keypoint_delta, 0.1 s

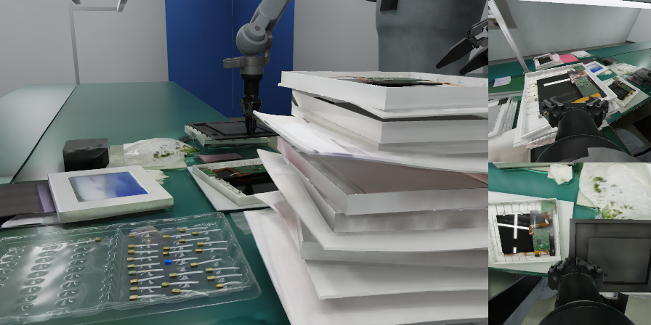R 20 296 1392, -2 100 -1, -41 0 91, 19. L 298 44 662, -79 61 9, 11 -1 99, 102. Camera 396, 0 27 96, 100 0 0

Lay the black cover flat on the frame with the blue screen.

R491498538491500520508500485
